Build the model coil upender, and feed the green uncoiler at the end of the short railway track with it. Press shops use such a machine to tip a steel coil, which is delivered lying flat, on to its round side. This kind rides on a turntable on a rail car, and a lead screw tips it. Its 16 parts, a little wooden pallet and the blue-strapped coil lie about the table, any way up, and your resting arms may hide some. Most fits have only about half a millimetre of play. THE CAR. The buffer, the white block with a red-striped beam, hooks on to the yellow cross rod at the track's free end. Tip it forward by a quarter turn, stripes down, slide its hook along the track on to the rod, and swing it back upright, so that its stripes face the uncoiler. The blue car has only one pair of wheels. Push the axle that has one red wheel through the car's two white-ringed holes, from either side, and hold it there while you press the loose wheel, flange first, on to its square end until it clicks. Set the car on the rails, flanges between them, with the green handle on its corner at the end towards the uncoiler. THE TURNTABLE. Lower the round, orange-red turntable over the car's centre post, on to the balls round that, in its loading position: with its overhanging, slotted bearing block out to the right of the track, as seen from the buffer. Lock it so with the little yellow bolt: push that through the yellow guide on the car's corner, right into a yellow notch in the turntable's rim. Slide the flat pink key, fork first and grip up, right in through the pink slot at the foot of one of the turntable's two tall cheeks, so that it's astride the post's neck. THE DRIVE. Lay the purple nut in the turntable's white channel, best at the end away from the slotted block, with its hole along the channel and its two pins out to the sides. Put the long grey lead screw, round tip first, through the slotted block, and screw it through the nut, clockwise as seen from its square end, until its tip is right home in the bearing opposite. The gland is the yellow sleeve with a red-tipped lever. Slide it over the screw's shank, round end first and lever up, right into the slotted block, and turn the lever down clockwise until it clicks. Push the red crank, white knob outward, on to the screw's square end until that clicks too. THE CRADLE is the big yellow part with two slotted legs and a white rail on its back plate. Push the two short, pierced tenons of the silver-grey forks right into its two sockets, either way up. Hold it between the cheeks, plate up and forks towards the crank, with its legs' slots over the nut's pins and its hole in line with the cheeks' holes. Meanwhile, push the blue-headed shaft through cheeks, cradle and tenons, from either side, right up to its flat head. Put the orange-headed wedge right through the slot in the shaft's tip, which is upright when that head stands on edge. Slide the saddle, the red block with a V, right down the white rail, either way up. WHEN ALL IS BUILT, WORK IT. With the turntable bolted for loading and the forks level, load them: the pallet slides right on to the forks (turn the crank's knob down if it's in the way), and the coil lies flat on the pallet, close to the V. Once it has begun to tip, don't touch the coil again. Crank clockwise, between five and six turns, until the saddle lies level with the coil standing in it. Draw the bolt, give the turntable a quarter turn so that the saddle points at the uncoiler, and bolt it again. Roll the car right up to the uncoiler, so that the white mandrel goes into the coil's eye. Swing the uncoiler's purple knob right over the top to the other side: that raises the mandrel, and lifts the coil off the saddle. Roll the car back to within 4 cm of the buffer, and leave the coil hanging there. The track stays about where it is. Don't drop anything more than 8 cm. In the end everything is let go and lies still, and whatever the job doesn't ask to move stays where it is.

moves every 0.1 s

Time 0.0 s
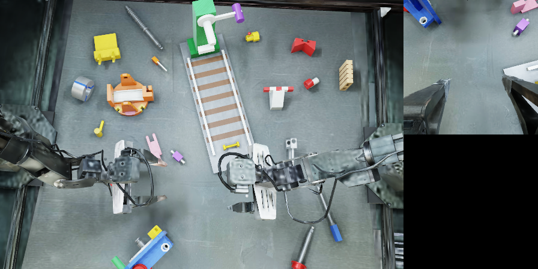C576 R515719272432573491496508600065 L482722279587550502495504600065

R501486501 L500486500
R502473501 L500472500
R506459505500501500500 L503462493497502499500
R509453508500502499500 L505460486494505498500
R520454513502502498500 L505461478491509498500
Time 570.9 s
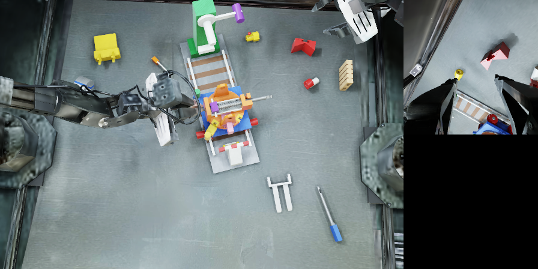C576 R568708372471593524551536422045 L502710318586546523473502596000

R470512511482508508500
R468513512482508508500
R467513512482507508500
R467514511482507508500
R467514511482507508500
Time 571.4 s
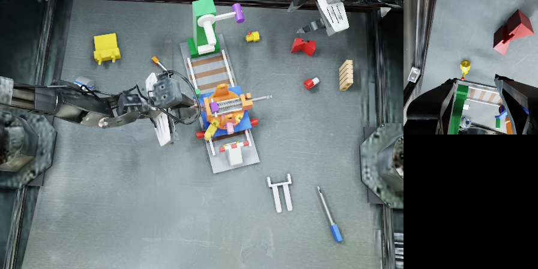C576 R555716375462592501536516408045 L502710318586546523473502596000

R470514509484506507500
R474512508488504506500
R478509507491503505500
R486504506495501503500
R488504504497500502500
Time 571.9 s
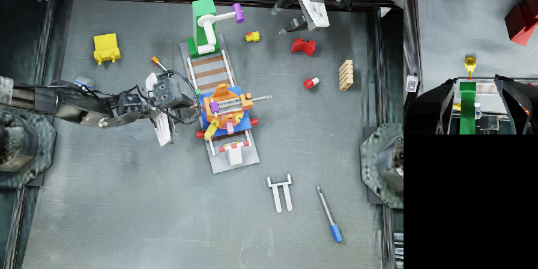C576 R547722377455589488529502404045 L502710318586546523473502596000

R489503503
R489504502499500502500
R489503502499500502500
R489502502
R488502501500499501500
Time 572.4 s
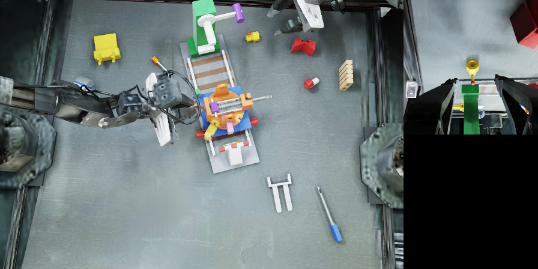C576 R545725378454587486527499404045 L502710318586546523473502596000

R488502501499499501500
R489501502
R491499501
R493496501
R494495501
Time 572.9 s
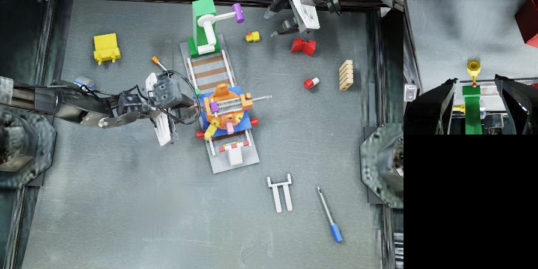C576 R543727378453587485526498404045 L502710318586546523473502596000

R494496501
R494496501
R494495500
R495496501
R494495500
R495495501
R495495501
R495495501
R495496501
R495496500
R496496501
R496496501
R496497500
R497496501
R496497501
R497497501
R498498500
R497498500
R498498501
R498498500
R498498501
R498498501
R495503499
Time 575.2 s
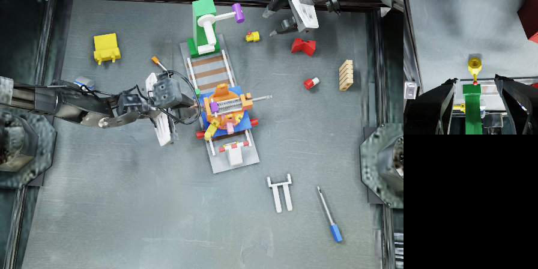C576 R542726378453587485527498404045 L502710318586546523473502596000

R492509498
R489514497
R489515496
R493510496
R494509496
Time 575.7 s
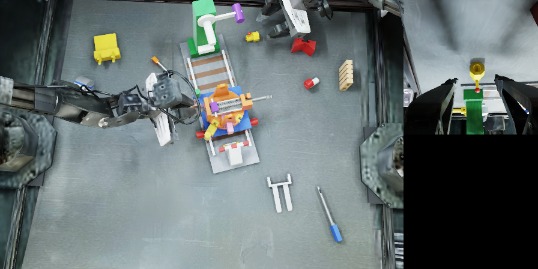C576 R538731378453587486526499404045 L502710318586546523473502596000

R495508497
R495510497
R496509496
R495509496
R496509496
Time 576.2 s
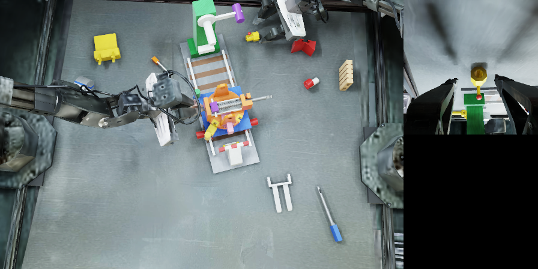C576 R537734377453587486526499404045 L502710318586546523473502596000

R496508496
R498506497
R498503497
R499501498
R500501497
R500501497
R500501497
R500501498
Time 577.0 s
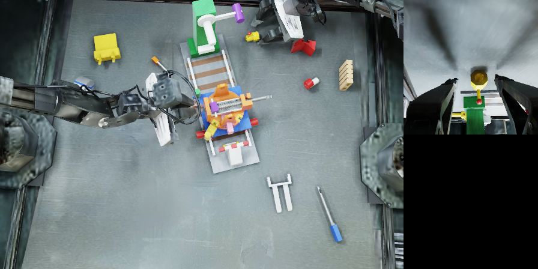C576 R536736377453587486526499404045 L502710318586546523473502596000

R500501498
R500501497
R500501498
R499500498
R500501497
hold
R500501498
R499500498
R499500498
hold
R500501498
R500500499500499500460
R500500499500499501460
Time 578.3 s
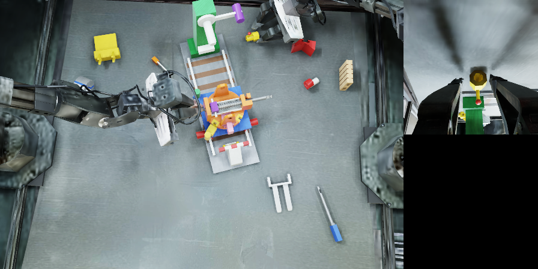C576 R536736377453587486527499404026 L502710318586546523473502596000

R500500499500500501469
R501501499500500500480
R501501499500500500480
R501500500500500500480
hold
hold
R501501499
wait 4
R501487497
R501475495
